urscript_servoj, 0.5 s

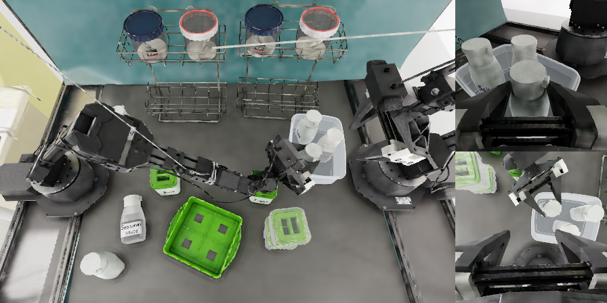R joints 12 -47 36 -5 77 12, -19 -260 269, 0 42 -91, 100 -1 -1, 62. L joints -8 47 -12 116 41 -129, 35 -223 99, 48 -86 -19, -87 -48 -2, 46. Camera -258 -1 701, 45 0 -89, -2 -100 -1
servoj([0.2064, -0.8134, 0.6247, -0.0900, 1.3410, 0.2116]) # right
rq_move(3) # right
servoj([-0.1311, 0.8228, -0.2176, 2.0255, 0.7131, -2.2533]) # left
rq_move(68) # left

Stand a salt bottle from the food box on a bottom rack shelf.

rq_move(0) # right
servoj([-0.1323, 0.6674, -0.2591, 1.8067, 0.6480, -1.9827]) # left
rq_move(148) # left
